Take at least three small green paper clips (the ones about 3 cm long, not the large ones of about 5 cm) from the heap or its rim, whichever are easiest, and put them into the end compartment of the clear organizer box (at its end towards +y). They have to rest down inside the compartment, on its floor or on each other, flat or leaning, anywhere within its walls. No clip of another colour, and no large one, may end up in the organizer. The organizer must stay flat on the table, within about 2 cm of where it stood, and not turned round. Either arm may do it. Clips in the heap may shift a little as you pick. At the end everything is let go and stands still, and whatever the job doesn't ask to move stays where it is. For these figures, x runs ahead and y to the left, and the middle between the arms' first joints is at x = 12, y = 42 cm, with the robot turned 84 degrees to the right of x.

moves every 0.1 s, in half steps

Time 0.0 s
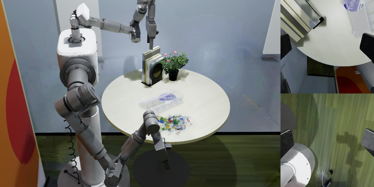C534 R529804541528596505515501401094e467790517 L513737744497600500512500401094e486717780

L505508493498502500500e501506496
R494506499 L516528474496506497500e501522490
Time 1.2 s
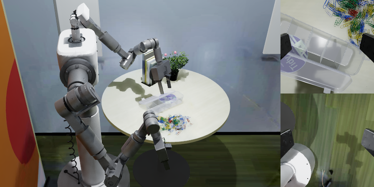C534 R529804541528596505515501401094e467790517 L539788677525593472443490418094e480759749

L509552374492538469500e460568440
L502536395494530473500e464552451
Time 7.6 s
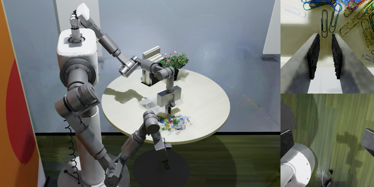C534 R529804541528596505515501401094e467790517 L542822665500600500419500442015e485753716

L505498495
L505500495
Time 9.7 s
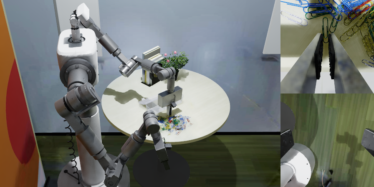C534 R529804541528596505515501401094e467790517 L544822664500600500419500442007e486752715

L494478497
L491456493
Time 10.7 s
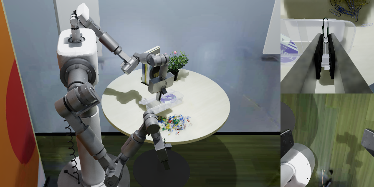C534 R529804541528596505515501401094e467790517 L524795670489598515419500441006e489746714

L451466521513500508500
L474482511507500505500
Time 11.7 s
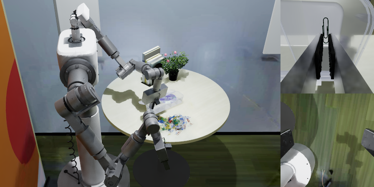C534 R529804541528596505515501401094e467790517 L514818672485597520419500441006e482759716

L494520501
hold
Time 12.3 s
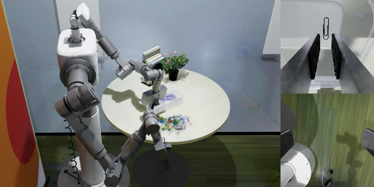C534 R529804541528596505515501401094e467790517 L514819672486597520419500441015e481760716

L503474496
L505454495e502492482
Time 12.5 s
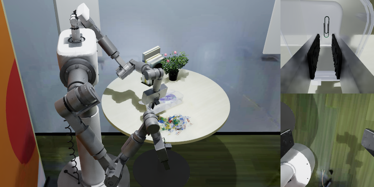C534 R529804541528596505515501401094e467790517 L514815672485597520419500441015e482758715

L521434491e513472476
L534424489
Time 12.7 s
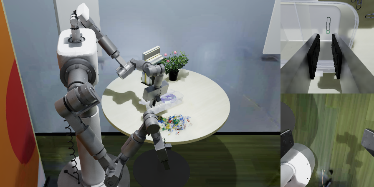C534 R529804541528596505515501401094e467790517 L517808671485597520419500441015e484755713

L560430488491512493500
L578444489484524488500
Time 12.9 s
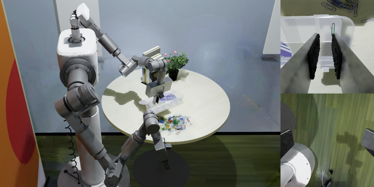C534 R529804541528596505515501401094e467790517 L521802669488598518417500445015e486751711

L574454492482528487500
L564460493481528489500
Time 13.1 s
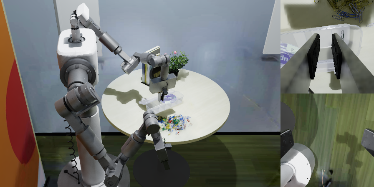C534 R529804541528596505515501401094e467790517 L531796667495599510410500457015e490745715

L535478497489514494500
L510494501
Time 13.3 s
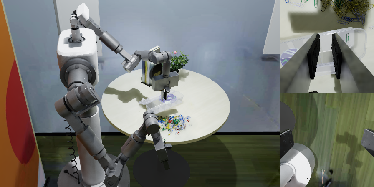C534 R529804541528596505515501401094e467790517 L534794667497600507408500460015e491744717

hold
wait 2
L509512495498502500500e495506493
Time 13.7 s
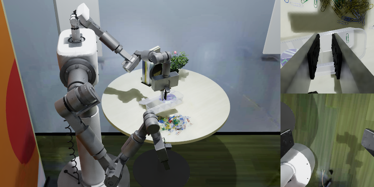C534 R529804541528596505515501401094e467790517 L534794667497600507408500460015e491744717

L530548488492504499500e481528479
L546588486488506496500e464552467
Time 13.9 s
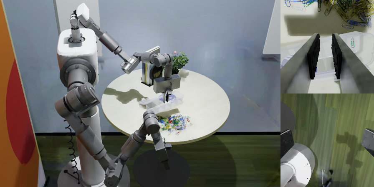C534 R529804541528596505515501401094e467790517 L538801667498600503407500462015e488748714

L542614492490510497500e455562459
L526614500496512497500e455554461
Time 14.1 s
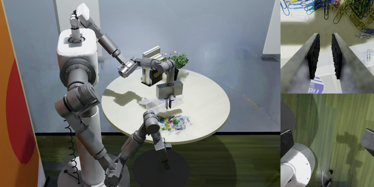C534 R529804541528596505515501401094e467790517 L542811666499600501406500465015e485753711

L510582503500508498500e467536473
L500534500e486516488
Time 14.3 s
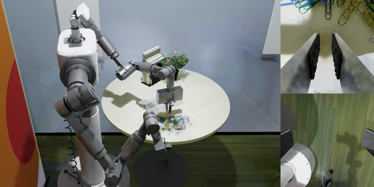C534 R529804541528596505515501401094e467790517 L543821667500600501405500468015e481758708

L498508500
hold
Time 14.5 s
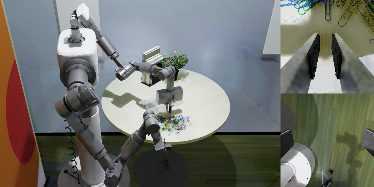C534 R529804541528596505515501401094e467790517 L543821666500600501405500469015e480758708

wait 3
L498502498
L498502498
L498504498e513490522
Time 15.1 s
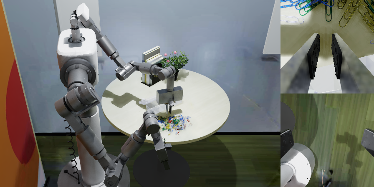C534 R529804541528596505515501401094e467790517 L543821666500600501405500469015e480758708

L499504496500498502500e518486529
hold
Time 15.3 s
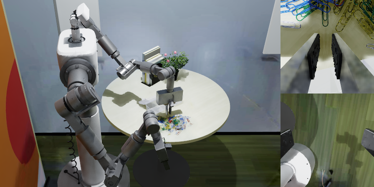C534 R529804541528596505515501401094e467790517 L543822665499600500405499469015e482756710

L500502498
L498504498
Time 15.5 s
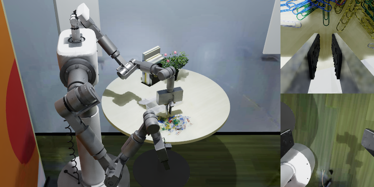C534 R529804541528596505515501401094e467790517 L543822665499600500405499469015e483756711

L500504498e513490524
L500504500e516486528
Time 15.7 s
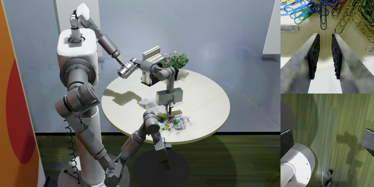C534 R529804541528596505515501401094e467790517 L543822664499600500405499469015e484755712

L501504504
L502504502
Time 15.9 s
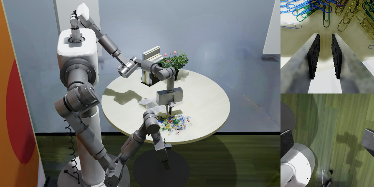C534 R529804541528596505515501401094e467790517 L543822665500600500405500469015e485754714

L500504500
L500506500
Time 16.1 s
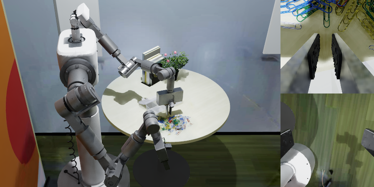C534 R529804541528596505515501401094e467790517 L543822665500600500405500468015e485754714

L500500500
L500500500
hold
L500498500
L500498500
hold
L501500496
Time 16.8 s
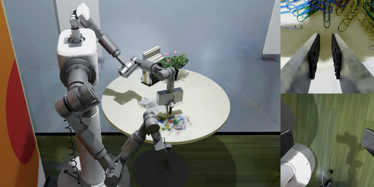C534 R529804541528596505515501401094e467790517 L543822664500600500405500468014e485754714

L501500490
L504498488
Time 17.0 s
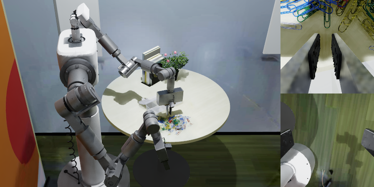C534 R529804541528596505515501401094e467790517 L543822664499600501405500468014e485753713

L504496488
L501496490499500496500e505494509
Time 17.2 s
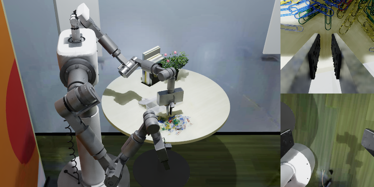C534 R529804541528596505515501401094e467790517 L544822663500600501405500468014e485753713

L501494490e507496511
L501496494
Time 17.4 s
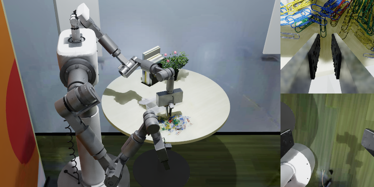C534 R529804541528596505515501401094e467790517 L543822661501600500405501469014e486752713

L503498494
L503498494
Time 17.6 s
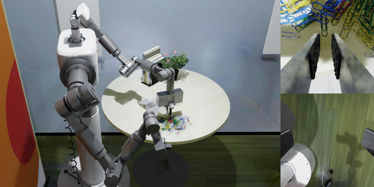C534 R529804541528596505515501401094e467790517 L543822661501600500405501468014e486752713

L501498494
L501498494
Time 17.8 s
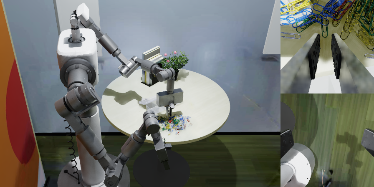C534 R529804541528596505515501401094e467790517 L543822661501600500405501468014e486752713

L501498494
L503498496
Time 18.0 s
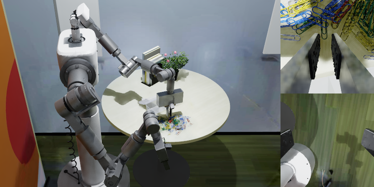C534 R529804541528596505515501401094e467790517 L543822661501600500405501468014e486752712

L503500496
L501500496
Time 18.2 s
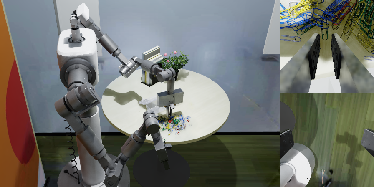C534 R529804541528596505515501401094e467790517 L544822660501600500405501468014e486751712

L501498494
L503498494
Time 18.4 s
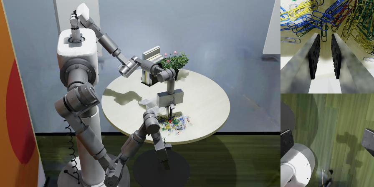C534 R529804541528596505515501401094e467790517 L544822660501600500405501468014e486751711

L503498496
L500500498
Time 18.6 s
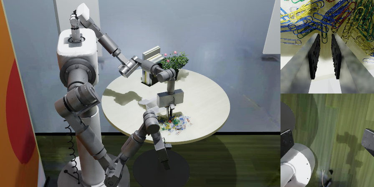C534 R529804541528596505515501401094e467790517 L544822659501600500405501468014e486751711

L500502500
hold
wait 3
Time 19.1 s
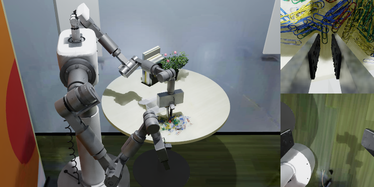C534 R529804541528596505515501401094e467790517 L544822659501600500405501468014e486751711

L500500500500500500492
L500502500500500500492
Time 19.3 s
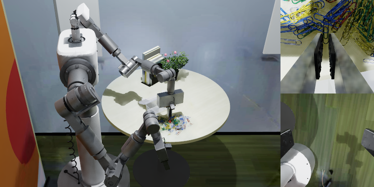C534 R529804541528596505515501401094e467790517 L544822659501600500405501468007e486751711

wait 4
L500500500500500500506
hold
hold
hold
L497500506
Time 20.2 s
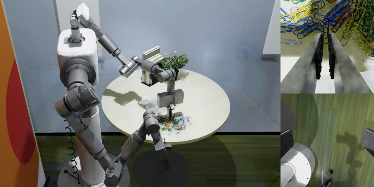C534 R529804541528596505515501401094e467790517 L544822659501600500405501468006e486751711

L496498512
L494498515
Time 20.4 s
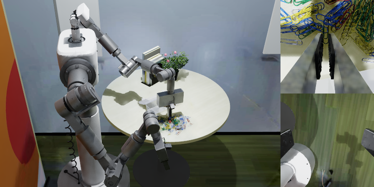C534 R529804541528596505515501401094e467790517 L544821659501600500405501469006e486751712

L494500515
L496492514
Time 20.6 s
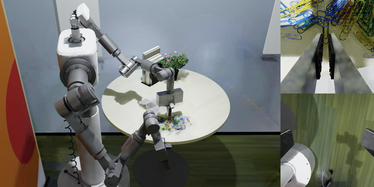C534 R529804541528596505515501401094e467790517 L543821661501600500405501469006e486752713

L498484514
L498470516
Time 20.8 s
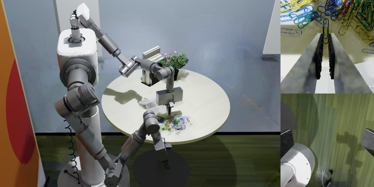C534 R529804541528596505515501401094e467790517 L543819663501600500405501469006e486752715

L498458516
L499472510
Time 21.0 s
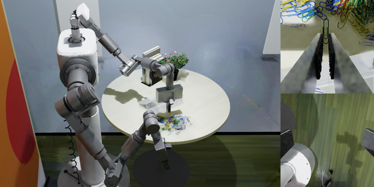C534 R529804541528596505515501401094e467790517 L543815664501600500405501469006e486752716

L500492502
hold
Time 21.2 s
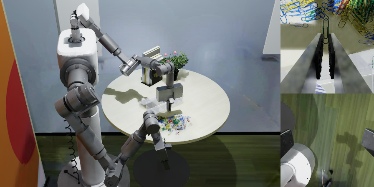C534 R529804541528596505515501401094e467790517 L543814664502600500405502469006e487751716

hold
hold
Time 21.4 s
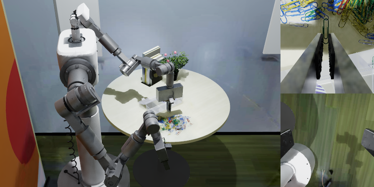C534 R529804541528596505515501401094e467790517 L543814664502600500405502469006e487751716

hold
L495480493505490505500
L490460486513482508500
